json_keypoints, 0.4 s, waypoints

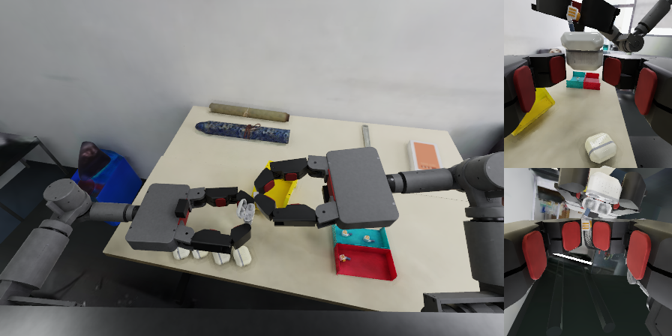R 471 3 979, 0 99 -16, -98 -3 -18, 3. L 451 16 901, -5 -100 0, -100 5 0, 35. Base. Camera 138 0 1439, 67 2 -74, 2 -100 -1
{"right": {"points": [471.2, -115.4, 997.5, 482.2, 3.4, 981.0, 459.9, 2.8, 976.8]}, "left": {"points": [457.7, 135.3, 901.2, 424.1, 17.0, 900.8, 478.5, 14.0, 900.8]}, "base": [0.0, 0.0, 0.000]}

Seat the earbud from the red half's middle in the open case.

{"right": {"points": [470.8, -99.3, 990.2, 480.3, 19.6, 973.3, 460.7, 18.9, 969.6]}, "left": {"points": [458.8, 135.7, 901.2, 428.8, 17.3, 900.5, 474.1, 14.5, 900.2]}, "base": [-0.7, -0.5, 0.000]}
